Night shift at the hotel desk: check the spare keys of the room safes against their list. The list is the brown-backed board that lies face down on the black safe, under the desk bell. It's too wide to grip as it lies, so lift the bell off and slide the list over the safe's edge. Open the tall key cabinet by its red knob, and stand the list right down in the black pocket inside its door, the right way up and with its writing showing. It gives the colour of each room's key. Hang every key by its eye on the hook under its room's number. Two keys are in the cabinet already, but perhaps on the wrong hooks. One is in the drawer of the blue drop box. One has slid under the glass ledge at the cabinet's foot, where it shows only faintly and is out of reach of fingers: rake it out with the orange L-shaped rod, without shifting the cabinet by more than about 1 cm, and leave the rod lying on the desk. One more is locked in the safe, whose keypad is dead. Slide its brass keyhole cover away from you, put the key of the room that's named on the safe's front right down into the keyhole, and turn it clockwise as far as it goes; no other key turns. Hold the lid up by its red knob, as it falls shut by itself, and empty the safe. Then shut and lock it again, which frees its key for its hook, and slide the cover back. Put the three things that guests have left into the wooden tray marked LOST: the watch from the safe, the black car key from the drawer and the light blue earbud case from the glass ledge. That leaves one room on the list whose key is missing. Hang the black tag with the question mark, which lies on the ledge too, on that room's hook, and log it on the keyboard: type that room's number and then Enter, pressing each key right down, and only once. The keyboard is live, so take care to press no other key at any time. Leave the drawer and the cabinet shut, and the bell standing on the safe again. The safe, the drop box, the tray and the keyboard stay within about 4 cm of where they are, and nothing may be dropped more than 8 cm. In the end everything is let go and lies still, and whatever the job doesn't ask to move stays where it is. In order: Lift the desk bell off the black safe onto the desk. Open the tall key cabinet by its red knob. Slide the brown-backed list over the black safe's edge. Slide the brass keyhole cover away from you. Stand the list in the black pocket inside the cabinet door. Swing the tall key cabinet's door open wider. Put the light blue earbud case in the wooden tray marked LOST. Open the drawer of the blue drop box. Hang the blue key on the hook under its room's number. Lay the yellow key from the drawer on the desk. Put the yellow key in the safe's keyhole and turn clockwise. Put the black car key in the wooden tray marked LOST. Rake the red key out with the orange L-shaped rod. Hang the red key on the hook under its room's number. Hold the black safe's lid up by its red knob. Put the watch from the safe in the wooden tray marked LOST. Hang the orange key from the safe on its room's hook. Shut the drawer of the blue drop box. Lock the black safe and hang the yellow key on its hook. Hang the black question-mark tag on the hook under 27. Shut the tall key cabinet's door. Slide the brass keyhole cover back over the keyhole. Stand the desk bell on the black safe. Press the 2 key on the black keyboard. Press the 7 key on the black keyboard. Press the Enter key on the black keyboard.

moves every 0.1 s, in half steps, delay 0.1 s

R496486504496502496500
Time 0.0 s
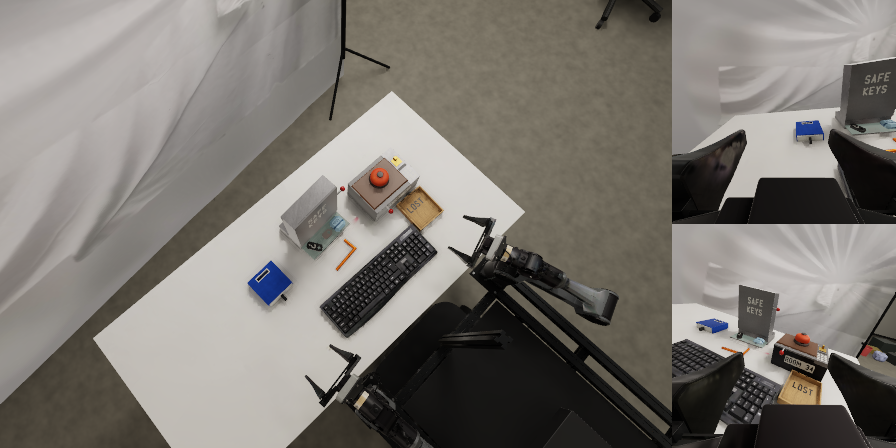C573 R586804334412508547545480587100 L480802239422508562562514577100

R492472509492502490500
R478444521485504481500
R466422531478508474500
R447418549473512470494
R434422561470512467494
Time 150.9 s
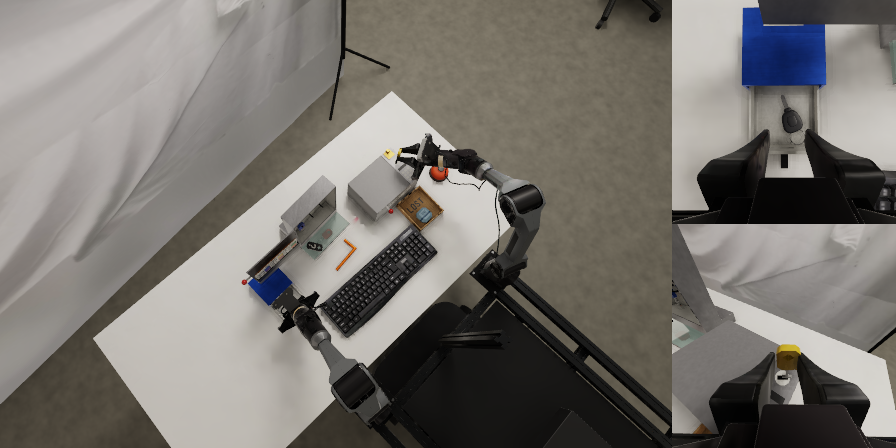C573 R548820406417544533532490594025 L458847279473593526570501572042

R504498493
R503498494
R503498494
R503496494
R501496496
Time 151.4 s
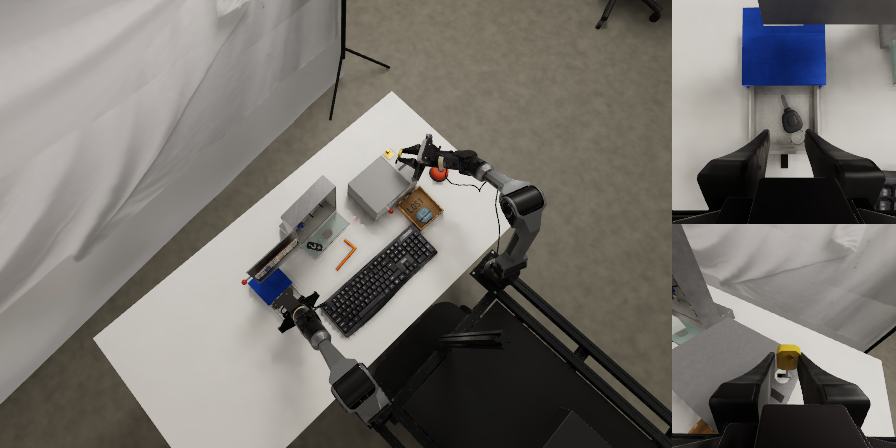C573 R548820406417544534532488594025 L458847279473593526570501572042

hold
hold
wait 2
R499506499
R499510499500498503490
R497514497502498504490
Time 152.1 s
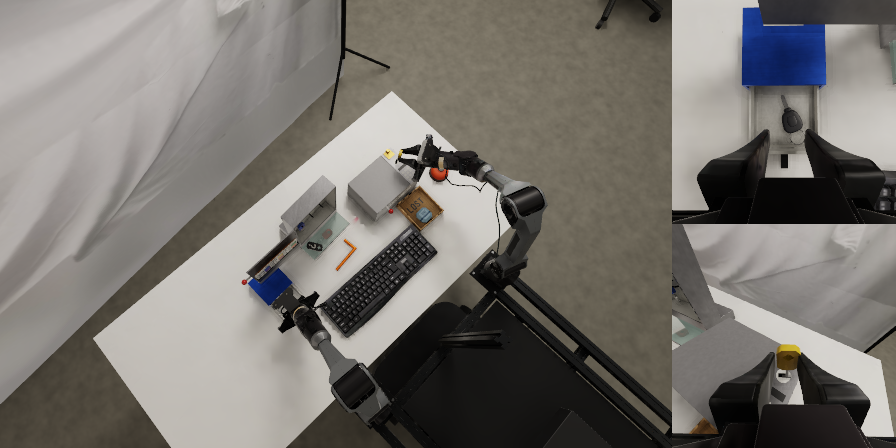C573 R548820405417544534532488594025 L458847279473593526570501572042

R497516497500498506490
R496518496499496504490
R496518496
R496516496
R497514497
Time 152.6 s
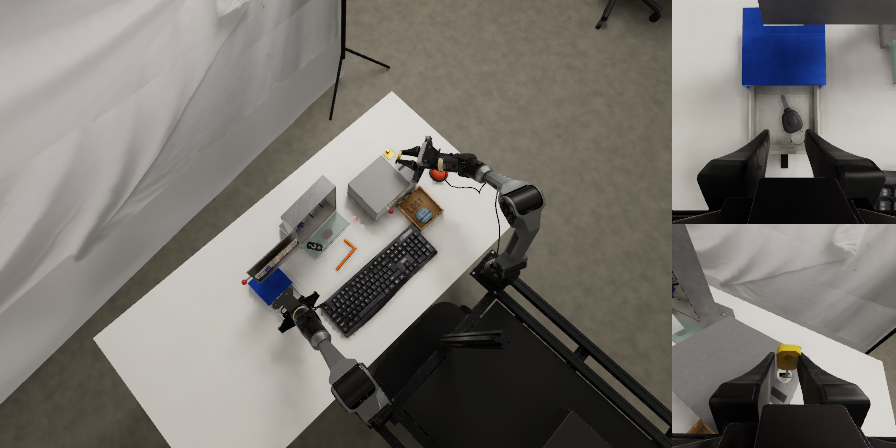C573 R548822405416542534532487594025 L458847279473593526570501572042

R494512497
R491510498
R490508496
R489506498
R490506496
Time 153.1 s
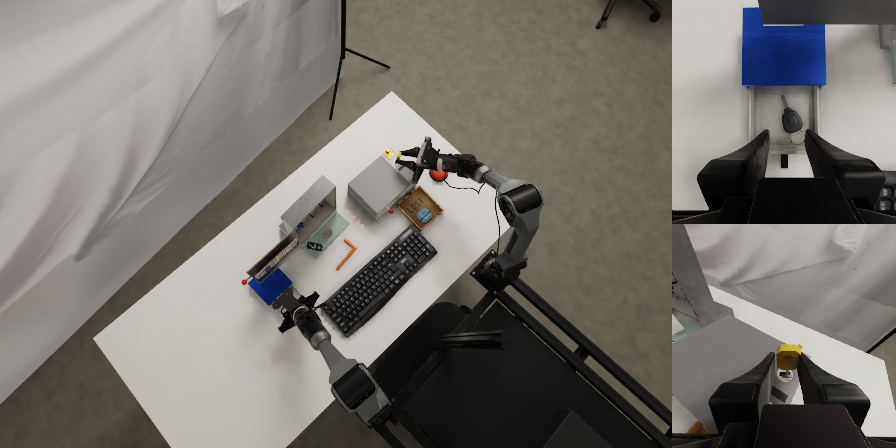C573 R547823405416542534532488594025 L458847279473593526570501572042

R491506495
R493506493
R494508492
R497512492497498503490
R498512496
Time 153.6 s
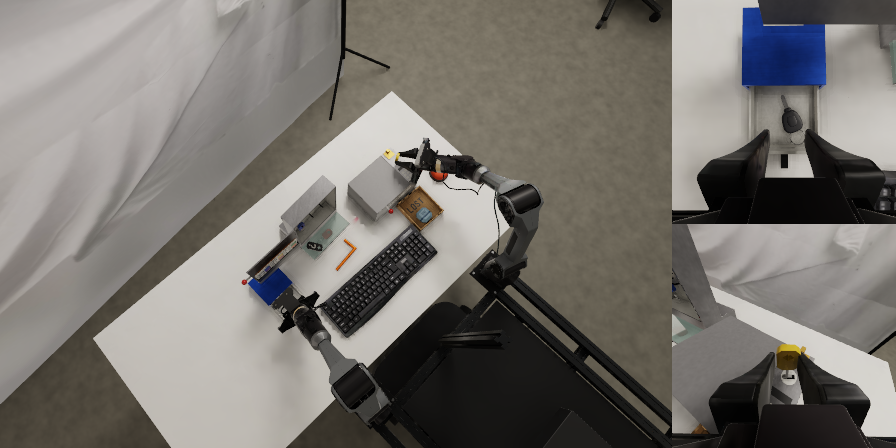C573 R546823404416542534532488594025 L458847279473593526570501572042

R499514499494498503490
R499518499493498502490
R500522500492498503490
R502526504489498503490
R502528507487498505490
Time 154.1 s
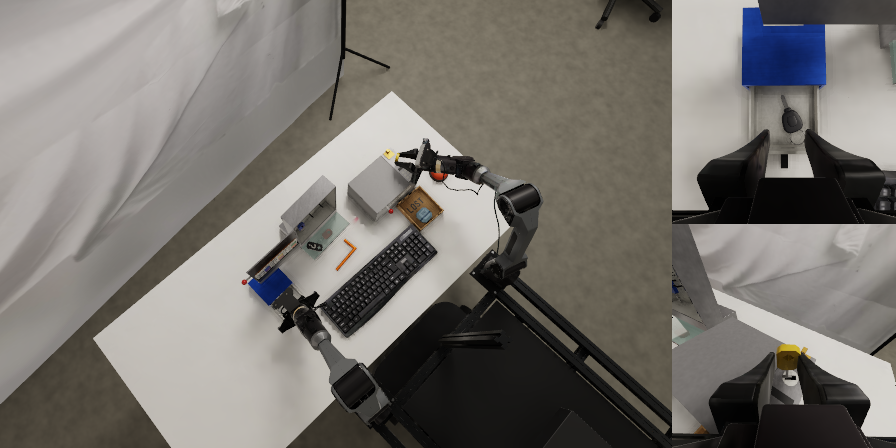C573 R546823404415540533531489594025 L458847279473593526570501572042

R503532508486500503490
R505536510487500502490
R506540511486500501490
R506540508489500498490
R507540504491500495490
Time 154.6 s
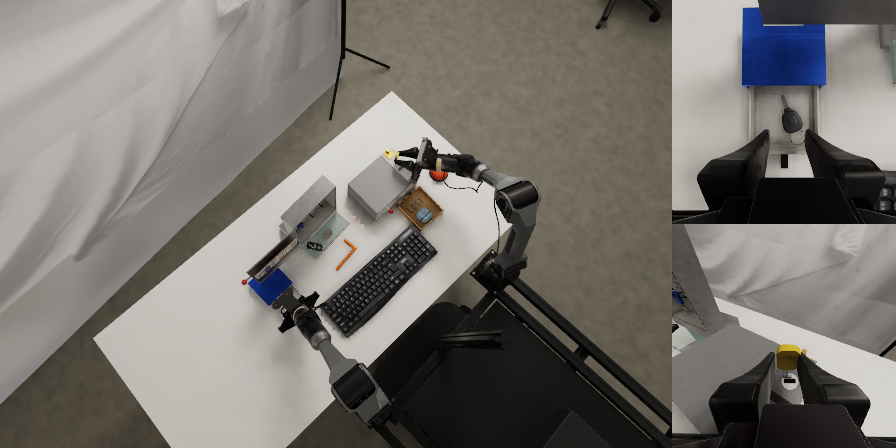C573 R545823405412536530531496595025 L458847279473593526570501572042

R509538502493500493490
R509538502494500492490
R509538502494500492490
R509538502494500492490
R507536501495500493490
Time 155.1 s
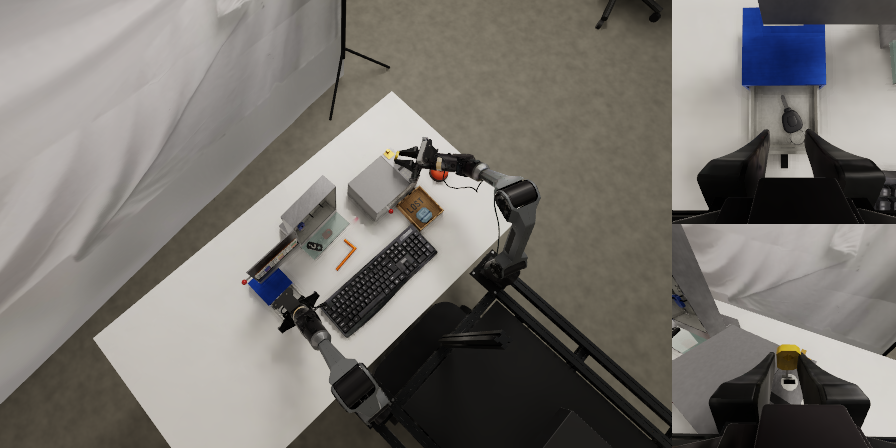C573 R545823406411535530531498595025 L458847279473593526570501572042

R506532500495500493490
R506532500497500492490
R506532500497500492490
R506532500497500492490
R506532500497500492490
R506532500497500492490
R507532498497500492490
R507532498497500492490
R507532498497500492490
R507530498497500492490
R506526500497500492490
R506522500497502492490
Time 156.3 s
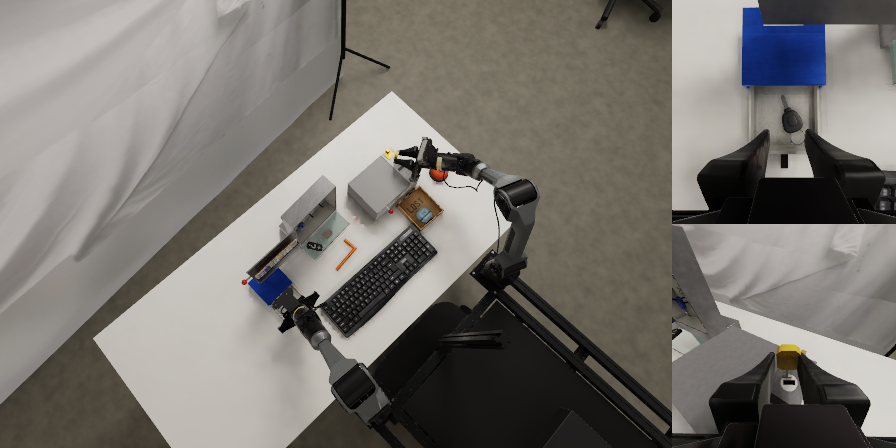C573 R545823406411535529531499595025 L458847279473593526570501571042

R507518498497502492490
R507514498497502492490
R507510498497502492490
R507508498497502492490
R507512498497502492490
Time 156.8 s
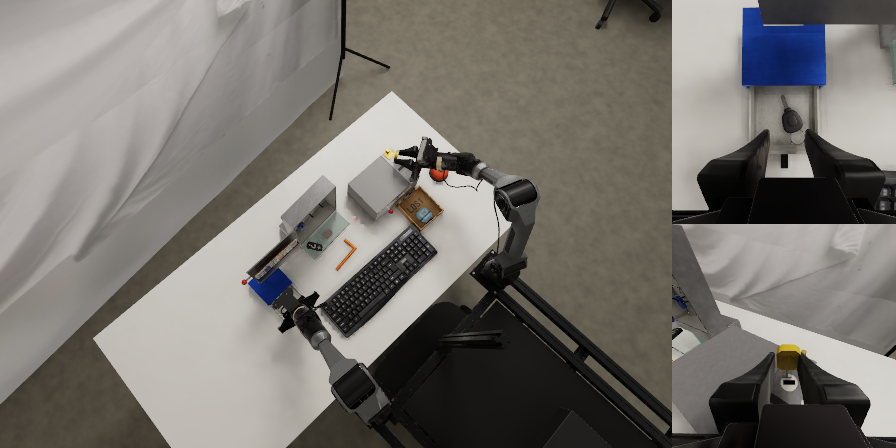C573 R545823406411536529530499595025 L458847279473593526570501571042

R506516500498502493490
R504518498498502493490
R504520498498502493490
R506524500498502493490
R506526500497502492490
R506528500497502492490
R504532498497502492490
R506532500497502492490
R506532500497502492490
R506530500497502492490
R506530500497502492490
R506530500497502492490
R506530500497502492490
R506530500497502492490
R506530500497502492490
R506530500497502492490
R506530500497502492490
R506530500497502492490
R506530500497502492490
R506530500497502492490
R506526500497502492490
R506522500497502492490
R506518500497502492490
R506514500497502492490
R506510500497502492490
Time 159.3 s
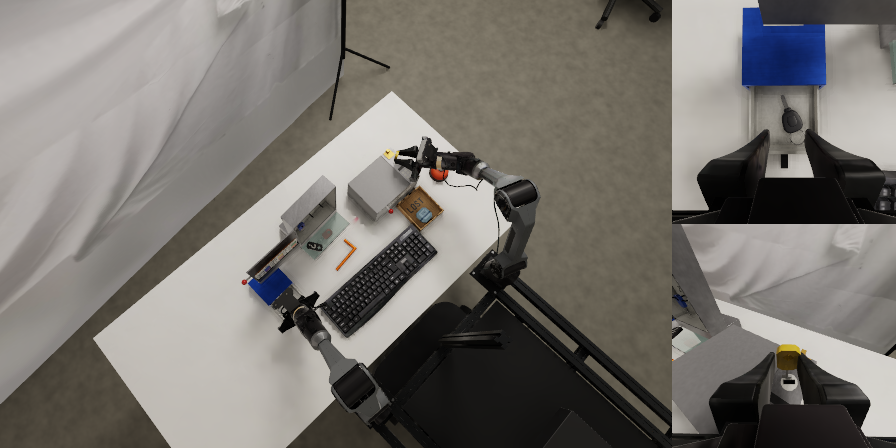C573 R545823406411537528530499595025 L458847279473593526570501571042

R506506500498502493490
R506510500498502493490
R504514498498502493490
R504518498498502493490
R504520498498502493490
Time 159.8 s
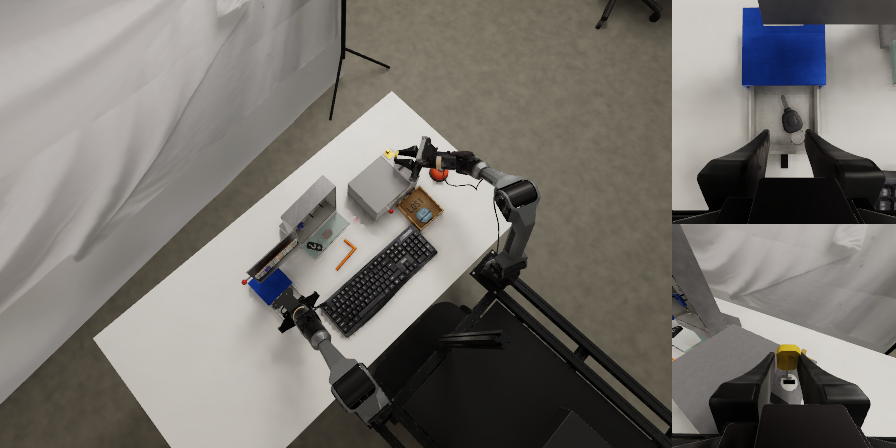C573 R545823406412538528530499595025 L458847279473593526570501571042

R506524500498502493490
R506526500497502492490
R506528500497502492490
R506532500497502492490
R506532500497502492490
R506532500497502492490
R506532500497502492490
R506530500497502492490
R506530500497502492490
R506530500497502492490
R506530500497502492490
R506532500497502492490
R506530500497502492490
R506530500497502492490
R506532500497502492490
R506530500497502492490
R507530501497502492490
R507522501497502492490
R506514500497502492490
R506506500497502492490
R506498500497502492490
R504490498498502493490
R504482498500502494490
R504476498
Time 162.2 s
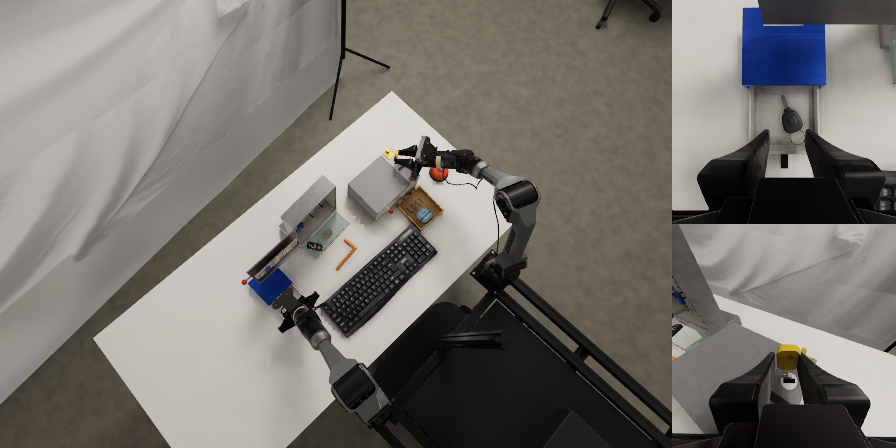C573 R545823406413541528530500595025 L458847279473593526570501571042

R503468500
R500460500
R499452499
R500458497511500502490
R503464494519500503490
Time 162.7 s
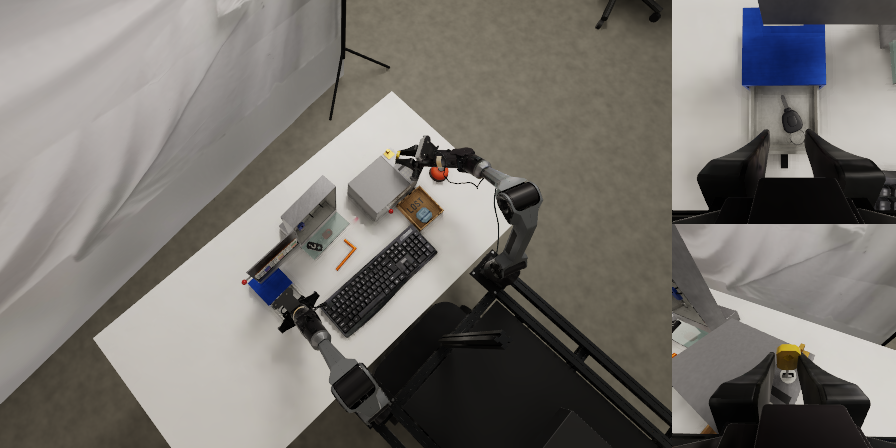C573 R547823406416546528532500595025 L458847279473593526570501571042

R500466494517498505490
R498468493517498508490
R500470492517498508490
R498470493516498506490
R495470493510500507490
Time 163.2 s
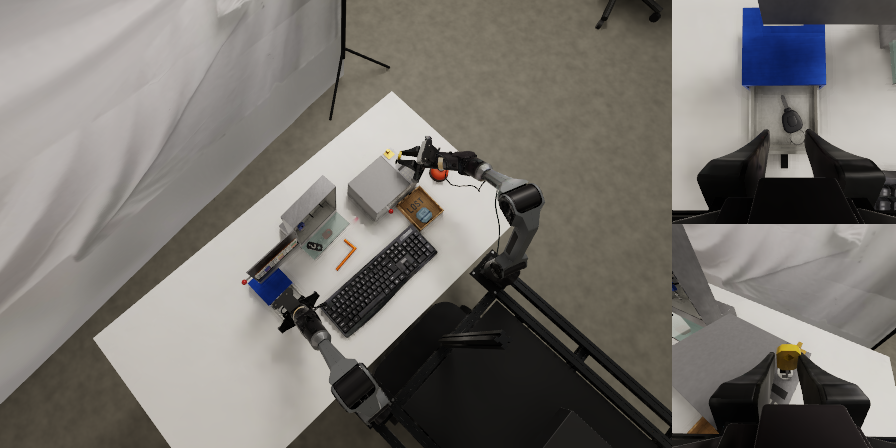C573 R548823405416545532531490595025 L458847279473593526570501571042

R494470495505500507490
R496470496505500507490
R494470497505500507490
R494470497505500507490
R494472497503500506490
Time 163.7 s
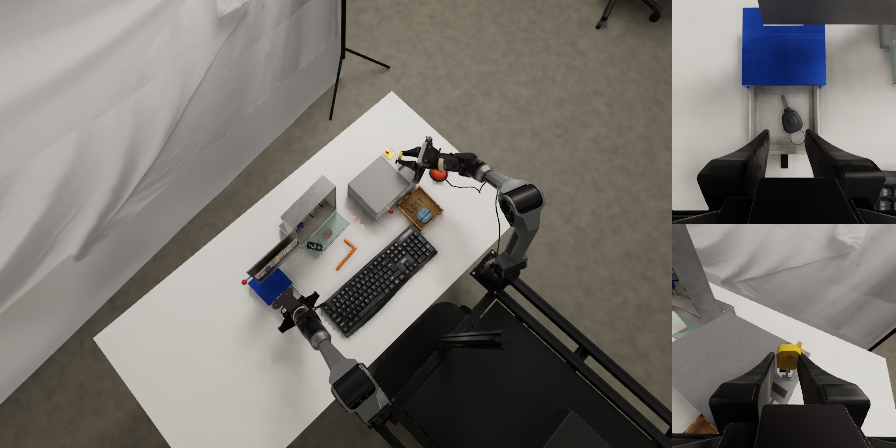C573 R549823405417544533531489594025 L458847279473593526570501571042

R494476497
R494486497
R496492499
R497494500
R499496499
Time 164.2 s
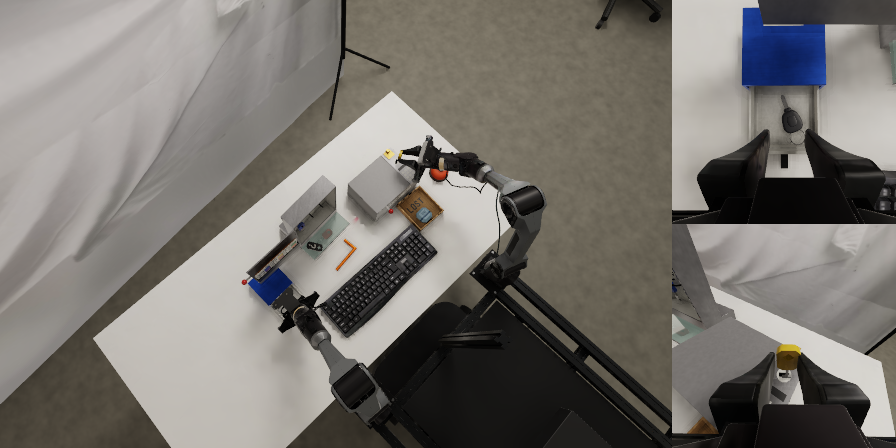C573 R548820405416543534531487594025 L458847279473593526570501571042

R499496499
R499496499
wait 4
R499504501
R497508503
R496512502500500503490
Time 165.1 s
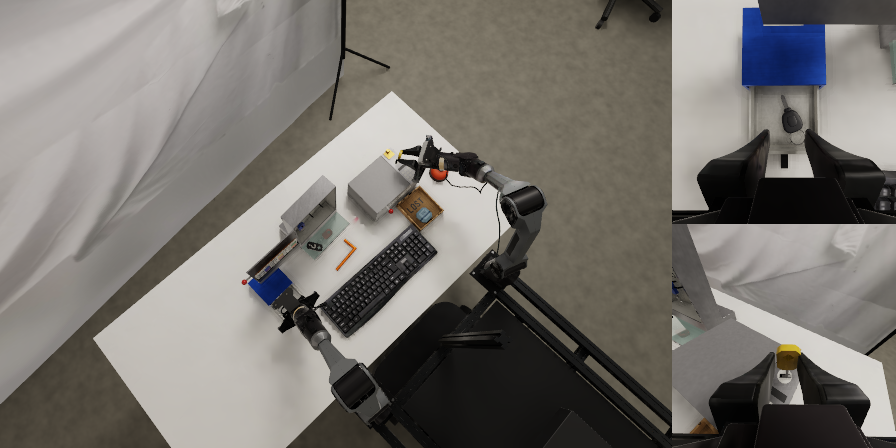C573 R548820405416542534532488594025 L458847279473593526570501571042

R496518502
R497522500
R500526497
R500526497
R500524497
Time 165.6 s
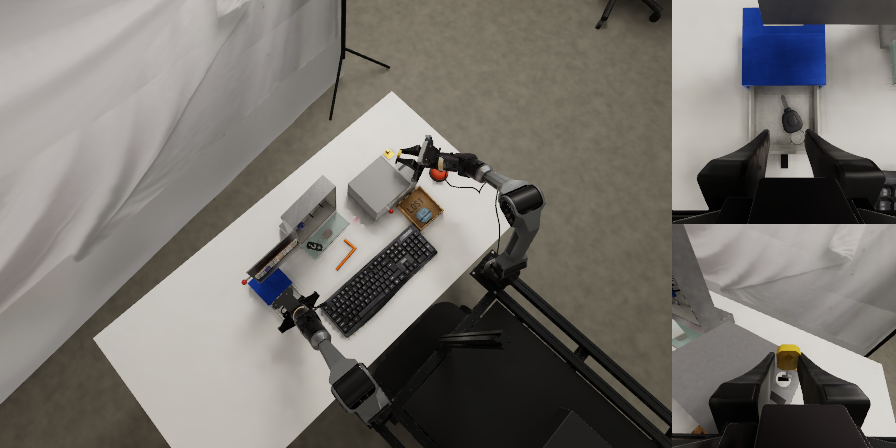C573 R547820406415540534532488594025 L458847279473593526570501571042

R497522497
R494520497
R493518496
R494516497
R496516496
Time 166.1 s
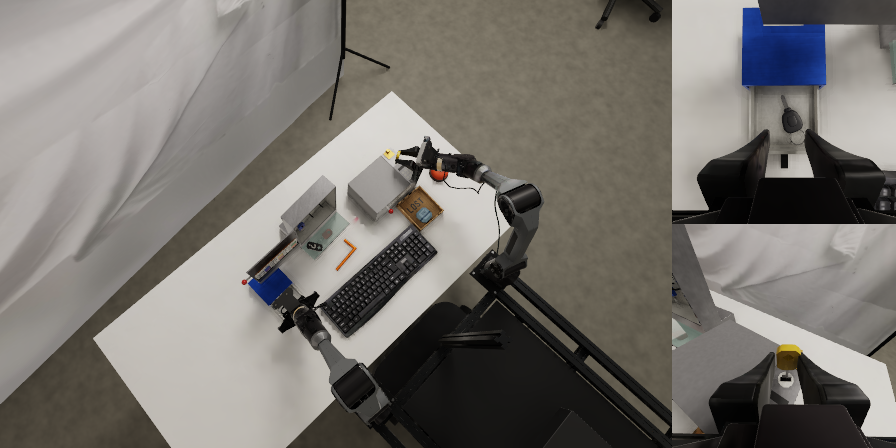C573 R546821405415540534532489594025 L458847279473593526570501571042

R497516494
R498518493
R500520492
R503522494497500494490
R506524497496500496490
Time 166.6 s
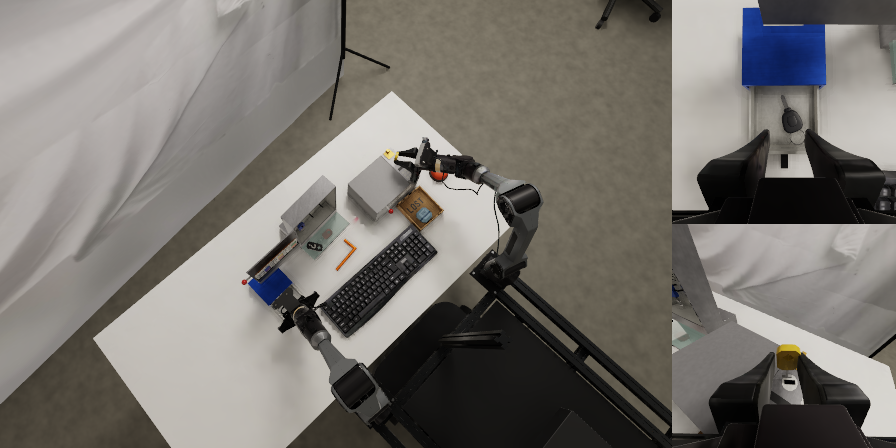C573 R545822404414539533532489594025 L458847279473593526570501571042

R507526501494500497490
R507528501494500497490
R506530503493500499490
R507528507492500500490
R509528508490500502490
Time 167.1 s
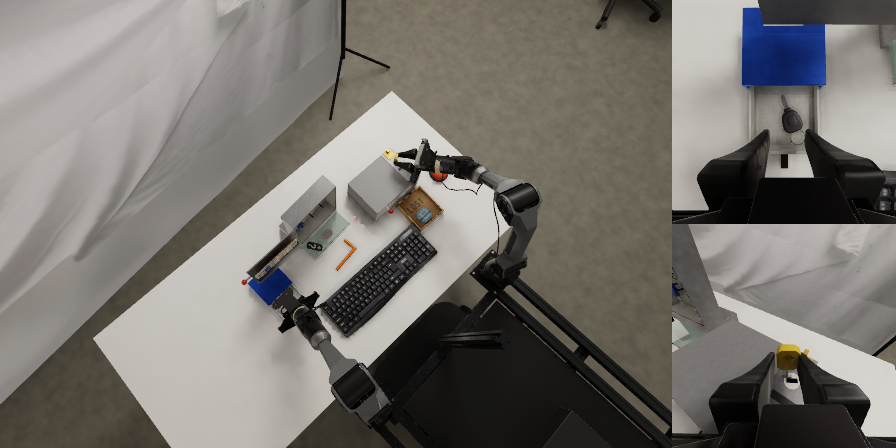C573 R545823404414539532531491595025 L458847279473593526570501571042

R509532511489500501490
R509536511489500501490
R510540512489500498490
R510538509491500495490
R512538505494500492490
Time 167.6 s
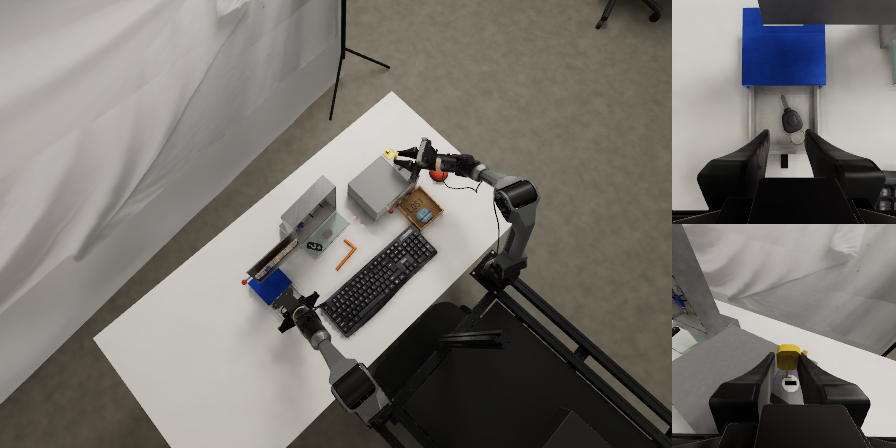C573 R545823406411535530531499595025 L458847279473593526570501571042

R510538504495500490490
R511538502497500492490
R511538502498500490490
R511538502498500490490
R511536502498502490490
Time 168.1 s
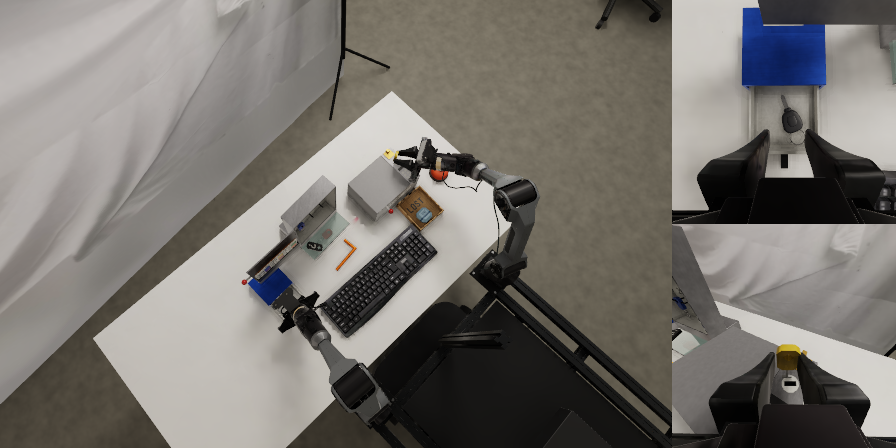C573 R545823406411535529531499595025 L458847279473593526570501571042

R509532502497502492490
R507530501497502492490
R507528501497502492490
R507528501497502492490
R507528501497502492490
R507528501497502492490
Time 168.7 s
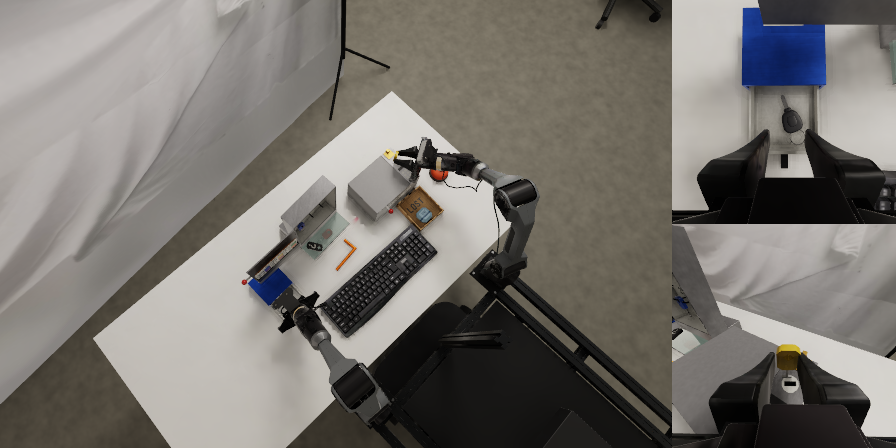C573 R545823406411534529530499595025 L458847279473593526570501571042

R507528501497502492490
R507528501495502493490
R507528501495502493490
R509528502495504493490
R507528501495504493490
R507530501497502492490
R507524501497502492490
R507520501497504492490
R509516502495504493490
R509514502495504493490
